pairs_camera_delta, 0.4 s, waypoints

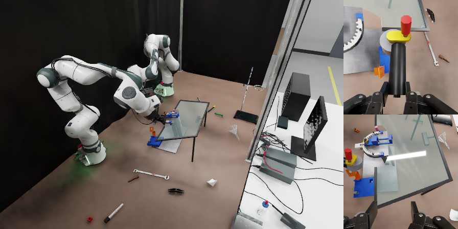R -73 46 1194, 36 43 83, 88 13 -45, 58. L -203 -11 1450, 23 97 12, -48 22 -85, 31. Camera 1122, 0 -80 -60

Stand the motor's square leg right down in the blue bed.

R: position x=-9 y=+42 z=-20 rotation rx=-0.8 ry=+11.3 rz=+18.6 grip=-1 | L: position x=-16 y=+78 z=+19 rotation rx=+5.5 ry=+2.5 rz=-20.5 grip=-31
